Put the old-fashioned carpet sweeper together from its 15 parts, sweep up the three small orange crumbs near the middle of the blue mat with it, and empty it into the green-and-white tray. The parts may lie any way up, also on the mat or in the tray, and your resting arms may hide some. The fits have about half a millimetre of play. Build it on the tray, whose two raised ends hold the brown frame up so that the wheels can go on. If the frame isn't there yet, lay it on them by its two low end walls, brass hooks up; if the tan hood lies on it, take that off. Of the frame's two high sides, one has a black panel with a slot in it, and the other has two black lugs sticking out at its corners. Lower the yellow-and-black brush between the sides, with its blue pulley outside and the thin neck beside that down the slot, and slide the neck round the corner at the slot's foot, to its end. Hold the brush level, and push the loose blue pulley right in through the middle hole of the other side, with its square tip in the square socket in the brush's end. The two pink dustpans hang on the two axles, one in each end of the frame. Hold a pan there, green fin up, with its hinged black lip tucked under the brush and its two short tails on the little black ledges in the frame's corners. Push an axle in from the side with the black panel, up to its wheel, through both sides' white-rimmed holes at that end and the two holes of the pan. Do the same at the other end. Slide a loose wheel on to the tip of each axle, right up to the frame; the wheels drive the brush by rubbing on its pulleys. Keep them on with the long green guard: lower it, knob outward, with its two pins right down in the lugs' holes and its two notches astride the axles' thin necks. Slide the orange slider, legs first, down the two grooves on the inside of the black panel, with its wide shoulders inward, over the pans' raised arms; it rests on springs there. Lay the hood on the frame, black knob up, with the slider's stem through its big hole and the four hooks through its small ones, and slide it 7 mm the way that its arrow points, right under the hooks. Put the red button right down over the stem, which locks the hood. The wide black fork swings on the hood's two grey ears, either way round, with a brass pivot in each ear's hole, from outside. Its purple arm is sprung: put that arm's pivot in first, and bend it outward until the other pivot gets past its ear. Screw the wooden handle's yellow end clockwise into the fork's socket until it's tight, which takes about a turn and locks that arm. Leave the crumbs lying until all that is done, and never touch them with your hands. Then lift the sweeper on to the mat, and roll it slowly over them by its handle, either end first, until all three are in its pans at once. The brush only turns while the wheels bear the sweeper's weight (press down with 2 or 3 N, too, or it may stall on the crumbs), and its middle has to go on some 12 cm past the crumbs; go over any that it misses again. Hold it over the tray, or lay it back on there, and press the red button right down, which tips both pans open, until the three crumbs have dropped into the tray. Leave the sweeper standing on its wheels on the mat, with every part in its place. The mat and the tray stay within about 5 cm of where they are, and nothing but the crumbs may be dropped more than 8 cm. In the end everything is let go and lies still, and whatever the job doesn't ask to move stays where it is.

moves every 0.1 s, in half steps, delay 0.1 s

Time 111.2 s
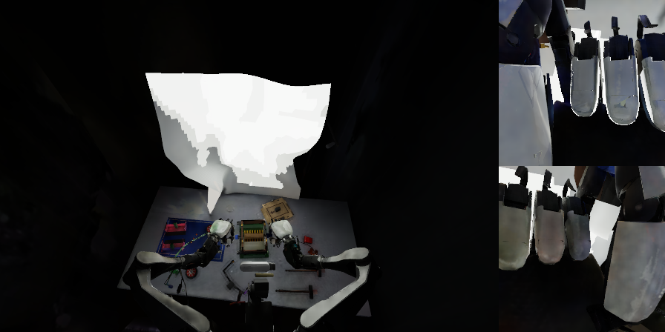C551 R531783364422562511505524403015 L483785362586551502509482598000

L520498498
L521500497
L521498497
L526498496
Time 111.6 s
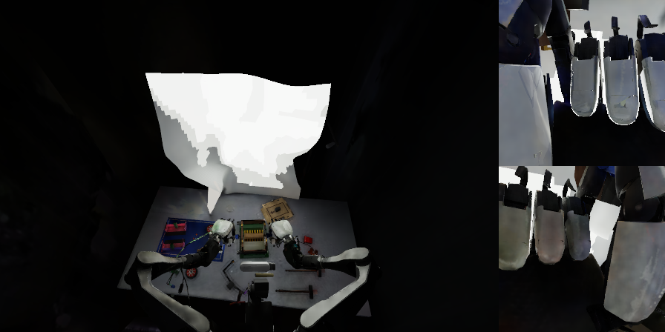C551 R531783364422561511505524403015 L483786363585552502508482598000

L531498496
L530498494
L529498493497504494500
L526498490497504494500
